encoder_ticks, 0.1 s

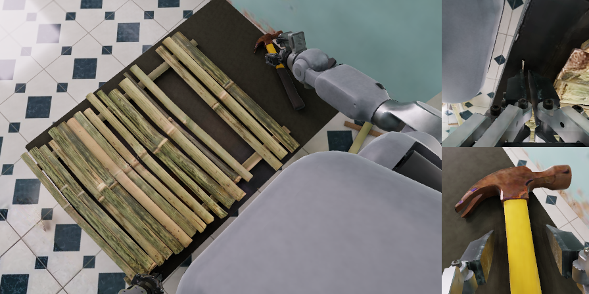R joints -68 46 24 70 59 -22 14, 472 -578 15, 60 -25 -76, -38 -92 0, 55. L joints 96 -75 -32 -113 -122 -14 -73, 178 208 10, 9 -25 -96, 95 30 1, 7. Camera 103 25 1127, 21 -19 -96, -68 -73 0
1276,2573,2320,2848,2724,1797,2206,55,3135,1197,1681,758,661,1887,1219,7

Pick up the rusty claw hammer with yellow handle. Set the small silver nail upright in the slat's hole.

1276,2573,2320,2848,2724,1797,2206,55,3136,1199,1683,754,665,1879,1212,8
